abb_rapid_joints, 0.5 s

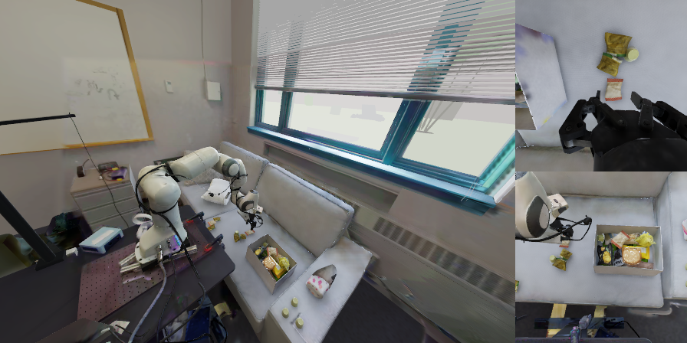R joints 5 74 -3 -93 4 163 7, 548 18 82, -10 -1 -99, 13 99 -3, 69. Camera -73 -677 1075, 62 64 -45, 74 -67 6
MoveAbsJ [4.9,73.9,-2.7,-93.5,3.7,162.8,7.3], vmax, fine, tool0;
g_MoveTo 68.9;

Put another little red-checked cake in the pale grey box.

MoveAbsJ [4.9,81.4,-2.3,-85.1,4.6,163.2,8.5], vmax, fine, tool0;
g_MoveTo 69.3;
